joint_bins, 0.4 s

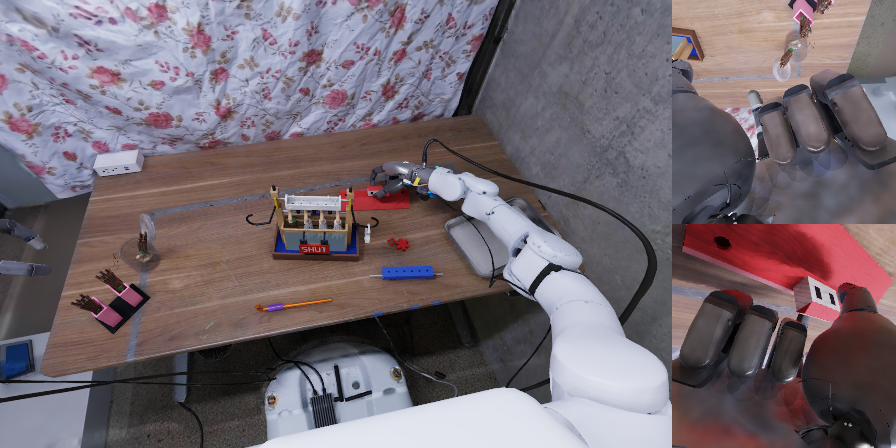R joints -8 -39 -59 -41 -8 28 12, 707 -215 49, 6 50 -87, -99 13 1, 37, tips -48 -132 238, -47 -179 242, -20 -140 138, -1 -141 133, 16 -150 128. L joints 123 63 -96 -122 -15 20 -60, 360 444 424, -8 -37 -93, 81 52 -27, 60, tips -91 128 214, -93 204 219, -43 153 124, -25 150 119, -9 162 112. Camera 41 38 878, 56 -10 -83, -18 -98 0

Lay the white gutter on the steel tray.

121 79 140 5 131 40 161 123 127 129 128 127 126 128 128 128 128 128 128 128 128 128 128 128 128 128 128 128 128 128 160 128 128 128 128 128 128 128 128 128 128 128 128 128 128 128
